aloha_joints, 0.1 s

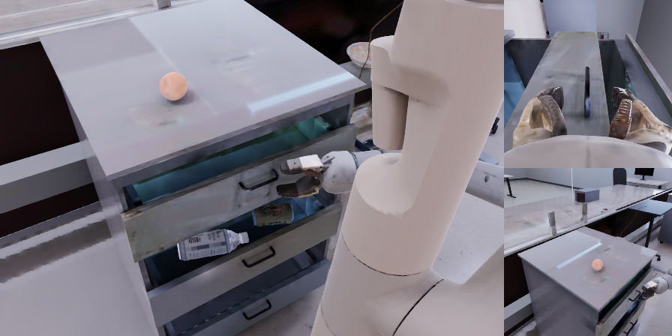R joints -80 68 91 113 29 41 -189, 305 -12 -141, 30 95 0, 0 0 100, 53. Camera -255 369 511, 65 -35 -68, -48 -88 0
[-1.402, 1.182, 1.593, 1.972, 0.512, 0.713, -3.300, 0.33]

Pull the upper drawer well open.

[-1.349, 1.197, 1.614, 2.002, 0.511, 0.640, -3.297, 0.30]
